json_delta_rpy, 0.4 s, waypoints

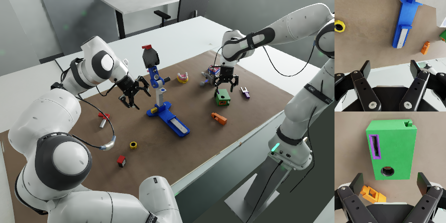R 395 -323 82, -23 16 -96, -56 -83 -1, 87. L 452 192 234, -32 -41 -86, 19 -91 36, 78. Camera -175 522 868, 57 -42 -70, -59 -81 0

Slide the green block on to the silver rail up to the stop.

{"right": {"position": {"x": 2.2, "y": -5.9, "z": -0.6}, "rotation": {"roll": -0.8, "pitch": -1.2, "yaw": 1.4}, "grip": 1.00}, "left": {"position": {"x": -0.7, "y": -0.3, "z": -0.4}, "rotation": {"roll": 0.4, "pitch": -0.6, "yaw": -0.2}}}
